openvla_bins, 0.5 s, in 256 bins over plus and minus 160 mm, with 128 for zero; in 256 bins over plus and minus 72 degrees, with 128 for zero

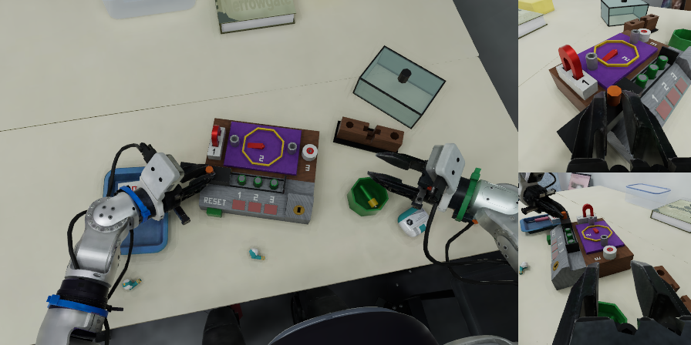R 185 -9 602, -86 -33 40, 46 -83 31, 26. L -88 0 648, 75 -41 53, 60 75 -28, 12. Camera 686, 0 -35 -94

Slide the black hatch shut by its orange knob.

128 128 128 128 128 128 83 147 130 127 128 128 128 0
